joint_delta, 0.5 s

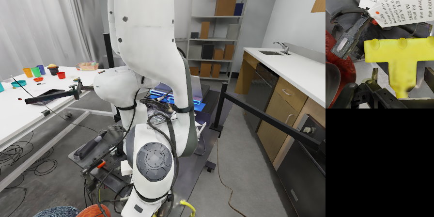R joints 70 11 -18 -165 9 159 -5, -176 -202 28, 18 20 -96, 74 -67 0, 72. Camera -395 -387 588, 73 45 -51, 53 -85 0

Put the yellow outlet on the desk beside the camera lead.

R492500508493506510497432
